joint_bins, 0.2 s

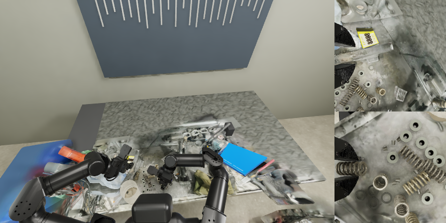R joints -92 -29 99 -109 -136 67 -52, 320 -43 41, 6 7 -100, 89 -46 2, 26. L joints 23 121 43 -132 145 44 43, 406 183 256, 52 -14 -84, -49 -86 -16, 30. Camera -83 -59 1214, 70 -3 -71, -6 -100 -2

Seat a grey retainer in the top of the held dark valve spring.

138 110 117 107 147 120 135 38 138 142 130 131 125 133 118 71
